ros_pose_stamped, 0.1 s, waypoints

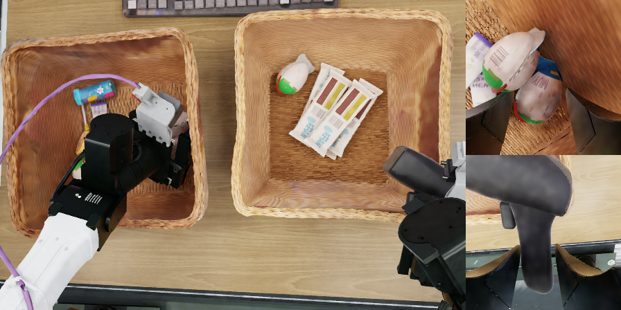R 205 -192 236, 40 -3 -92, -7 -100 0, 40. L 322 180 33, 48 -41 -77, -45 -87 18, 61. Camera 286 -11 855, 3 11 -99, 2 -99 -11
right_pose: {position: {x: 0.2054, y: -0.1916, z: 0.2361}, orientation: {x: 0.978, y: -0.037, z: 0.203, w: 0.005}}
right_gripper: {position: 0.0397}
left_pose: {position: {x: 0.3221, y: 0.1802, z: 0.0333}, orientation: {x: 0.921, y: -0.194, z: 0.296, w: 0.161}}
left_gripper: {position: 0.0609}

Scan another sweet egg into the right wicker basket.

right_pose: {position: {x: 0.2057, y: -0.1914, z: 0.2360}, orientation: {x: 0.979, y: -0.037, z: 0.203, w: 0.008}}
right_gripper: {position: 0.0000}
left_pose: {position: {x: 0.3235, y: 0.1810, z: 0.0241}, orientation: {x: 0.926, y: -0.189, z: 0.287, w: 0.155}}
left_gripper: {position: 0.0484}
